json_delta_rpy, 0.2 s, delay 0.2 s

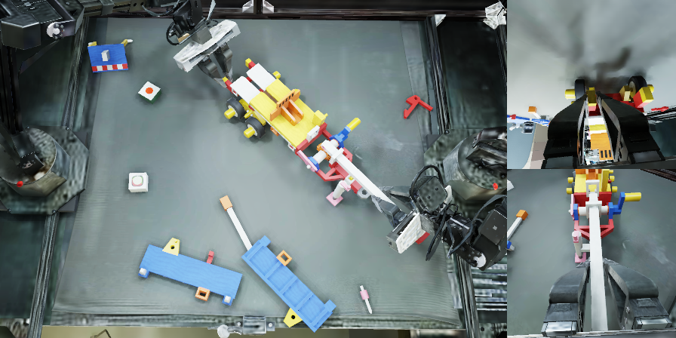R -77 -242 108, 63 61 -48, 69 -72 -1, 15. L 201 70 62, -38 -35 -86, 68 -73 0, 10. Camera -362 5 993, 35 0 -93, 1 -100 0

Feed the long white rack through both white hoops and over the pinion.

{"right": {"position": {"x": 3.0, "y": 3.8, "z": -0.2}, "grip": 0.00}, "left": {"grip": 0.00}}
